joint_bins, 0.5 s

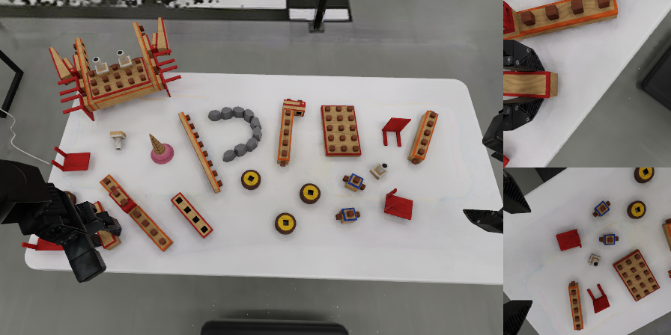R joints -102 -74 86 -134 -73 87 12, 391 -303 254, 29 0 -96, 83 -49 25, 103. L joints 61 116 15 -93 -19 -21 -32, 331 438 12, 0 0 -100, -60 80 0, 31. Camera 213 86 740, 39 1 -92, 2 -100 0

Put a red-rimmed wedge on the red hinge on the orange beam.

132 137 129 130 124 131 119 244 116 123 125 123 128 124 121 1
